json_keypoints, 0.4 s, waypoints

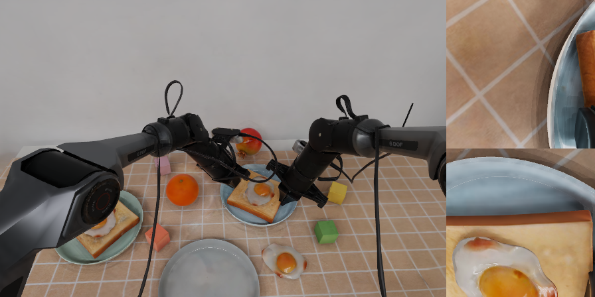R 412 -128 18, 10 21 -97, -58 -78 -22, 0. L 461 -16 18, 12 -50 -86, -57 -74 35, 0. Camera 18 22 544, 73 -1 -68, -1 -100 1
{"right": {"points": [400.1, -152.6, 134.6, 417.4, -119.9, 20.0, 405.8, -135.6, 15.5]}, "left": {"points": [446.1, 43.5, 120.9, 455.3, -23.8, 21.4, 466.6, -8.9, 14.4]}}

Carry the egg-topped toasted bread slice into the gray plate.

{"right": {"points": [402.0, -138.3, 163.5, 423.1, -102.8, 50.4, 411.7, -118.3, 45.1]}, "left": {"points": [432.9, 22.0, 150.1, 436.0, -47.0, 51.4, 447.6, -32.7, 43.8]}}
